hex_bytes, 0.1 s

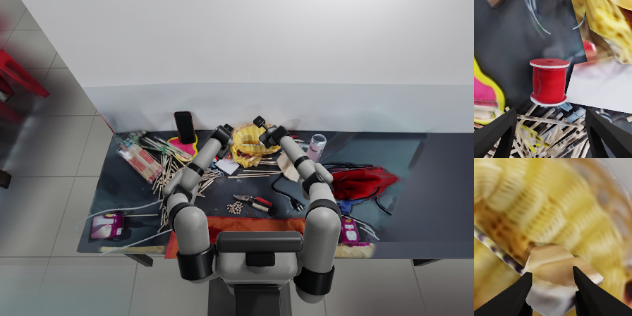R 111 1162 769, -26 87 42, 72 -11 68, 32. L -121 1125 682, -9 96 25, 83 21 -52, 60. Camera 1221, -2 87 50, 100 2 0

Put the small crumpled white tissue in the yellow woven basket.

8037F97FC800800800B26800800800800800800518
